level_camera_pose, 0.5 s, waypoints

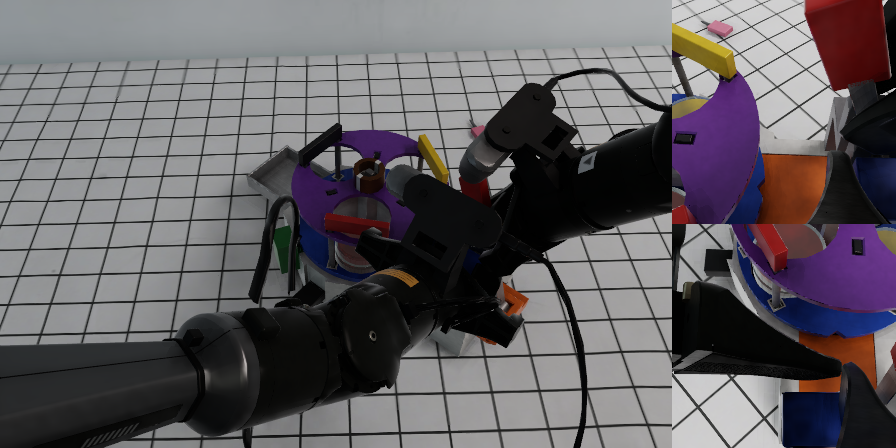R 120 419 341, -48 79 39, 63 0 78, 24. L 111 438 317, 55 49 67, 77 0 -64, 34. Camera 581, -2 77 63, 100 2 0
R530605335452579539563500578024 L528609329555549567577500436034

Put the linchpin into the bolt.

R542594330453575547569499572028 L521601325554548569579499438035
